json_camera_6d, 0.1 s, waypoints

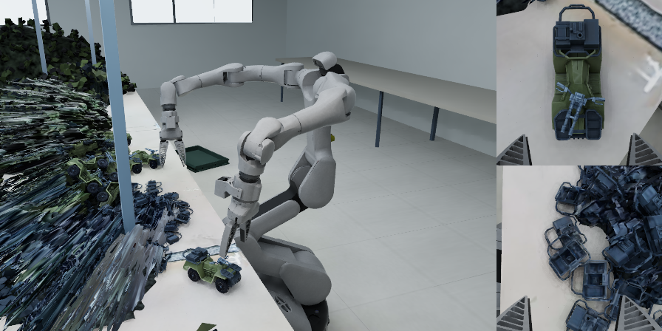R -335 -4 1963, 9 99 -10, -98 7 -21, 84. L -44 242 1330, -18 87 45, 55 -29 78, 96. Base. Camera 839, 0 -94 -34
{"right": {"position": [-0.335, -0.004, 1.963], "rotation": [0.198, -0.112, -0.974, -0.976, 0.065, -0.206], "gripper": 0.084}, "left": {"position": [-0.044, 0.242, 1.330], "rotation": [-0.817, -0.393, 0.421, 0.546, -0.294, 0.785], "gripper": 0.096}, "base": [0.000, 0.000, 0.000]}

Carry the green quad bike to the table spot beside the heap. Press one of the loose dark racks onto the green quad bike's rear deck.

{"done": true}
